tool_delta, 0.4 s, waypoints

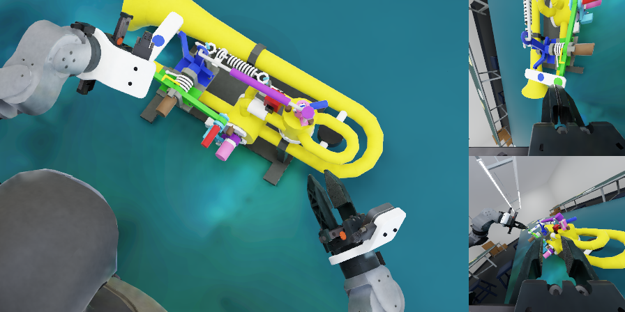R 114 764 259, -38 -15 91, 77 49 40, 26. L -139 752 436, 42 81 41, -38 57 -73, 0. Camera 949, 0 93 36, 100 0 0

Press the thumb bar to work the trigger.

R500500500500500501499 L498502511500498499500
